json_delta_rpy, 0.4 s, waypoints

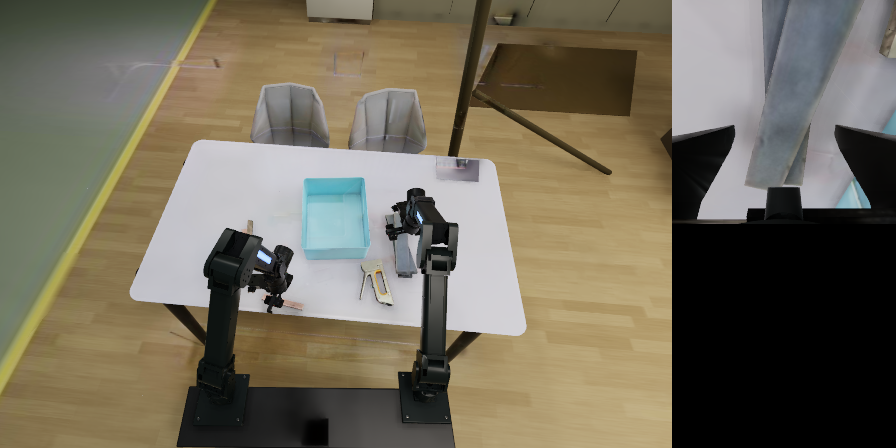R 526 -290 85, 16 3 -99, -20 98 0, 79. L 309 151 58, 0 0 -100, -96 28 0, 43. Camera -152 -27 1216, 54 -1 -84, -1 -100 0

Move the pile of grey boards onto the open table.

{"right": {"position": {"x": 1.4, "y": 7.8, "z": -70.9}, "rotation": {"roll": 0.0, "pitch": 1.5, "yaw": 0.1}}, "left": {"position": {"x": -0.7, "y": 3.0, "z": -41.5}, "rotation": {"roll": 0.2, "pitch": 0.1, "yaw": 0.4}, "grip": 0.50}}
